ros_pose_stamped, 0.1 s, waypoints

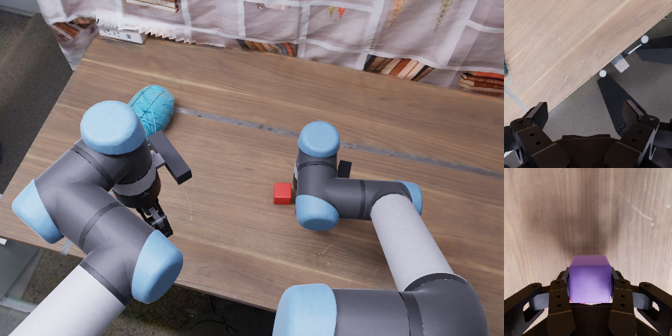R 542 -17 59, 0 0 -100, -100 0 0, 39. L 334 251 305, 0 1 -100, -65 -76 -1, 85. Camera 25 -17 1132, 47 12 -87, 24 -97 0
right_pose: {position: {x: 0.5422, y: -0.0167, z: 0.0594}, orientation: {x: -0.707, y: 0.707, z: 0.000, w: 0.002}}
right_gripper: {position: 0.0389}
left_pose: {position: {x: 0.3340, y: 0.2509, z: 0.3052}, orientation: {x: -0.939, y: 0.345, z: 0.000, w: 0.004}}
left_gripper: {position: 0.0849}

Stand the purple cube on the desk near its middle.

right_pose: {position: {x: 0.5413, y: -0.0166, z: 0.0422}, orientation: {x: -0.707, y: 0.708, z: 0.003, w: 0.001}}
right_gripper: {position: 0.0000}
left_pose: {position: {x: 0.3340, y: 0.2509, z: 0.3051}, orientation: {x: -0.939, y: 0.345, z: 0.000, w: 0.004}}
